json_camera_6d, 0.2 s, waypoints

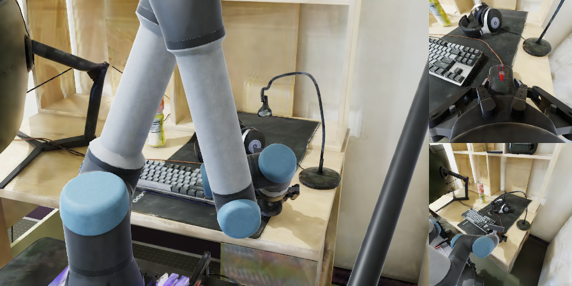R 138 140 1239, 3 36 93, 100 1 -4, 60. Camera 660, 0 -92 -39
{"arm": {"position": [0.138, 0.140, 1.239], "rotation": [0.028, -0.934, 0.356, 0.999, 0.014, -0.043], "gripper": 0.060}}

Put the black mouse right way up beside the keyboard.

{"arm": {"position": [0.117, 0.144, 1.248], "rotation": [0.112, -0.931, 0.348, 0.986, 0.062, -0.154], "gripper": 0.020}}
